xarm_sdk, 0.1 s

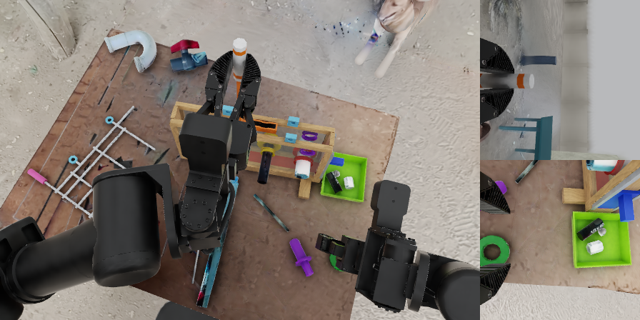R 371 -121 54, 30 17 -94, 17 -98 -12, 62. L 480 140 368, 98 19 -3, 19 -98 0, 18. Camera 151 5 845, 37 15 -92, 37 -93 0
right.set_servo_cartesian([371.3, -120.7, 54.4, -172.8, -18.7, 7.6])
right.set_gripper_position(498)
left.set_servo_cartesian([479.5, 139.8, 367.7, -179.9, -88.5, 10.9])
left.set_gripper_position(146)

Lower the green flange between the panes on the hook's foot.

right.set_servo_cartesian([365.1, -127.3, 49.2, -175.9, -18.2, 9.1])
right.set_gripper_position(536)
left.set_servo_cartesian([480.8, 131.6, 373.9, -183.8, -88.5, 14.5])
left.set_gripper_position(0)
